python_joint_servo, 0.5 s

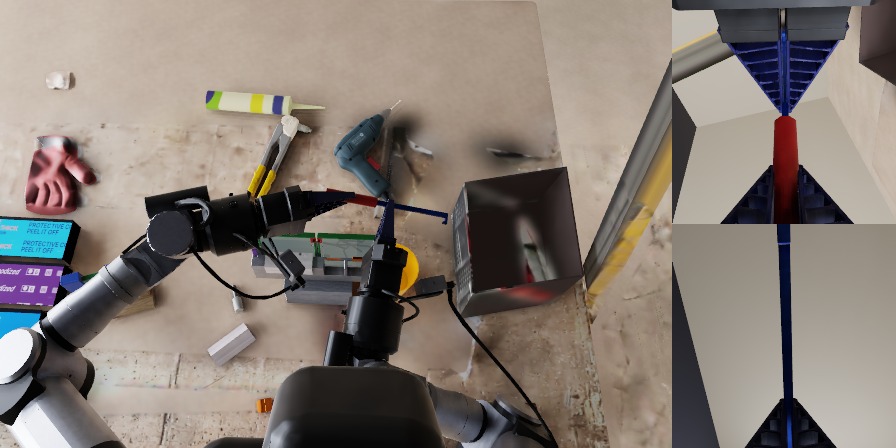R joints -32 -18 53 -127 64 84 70, 460 -87 356, 97 -23 12, 15 14 -98, 5. L joints -54 60 -40 -100 143 29 -99, 467 -18 368, 25 -96 -10, 15 14 -98, 16. Camera 55 -18 1173, 41 2 -91, 2 -100 -1
right.servo_j([-0.555, -0.317, 0.924, -2.223, 1.109, 1.459, 1.225])
right.gripper.move(0.005)
left.servo_j([-0.935, 1.046, -0.699, -1.739, 2.491, 0.506, -1.734])
left.gripper.move(0.016)

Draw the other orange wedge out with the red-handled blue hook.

right.gripper.move(0.036)
left.gripper.move(0.000)
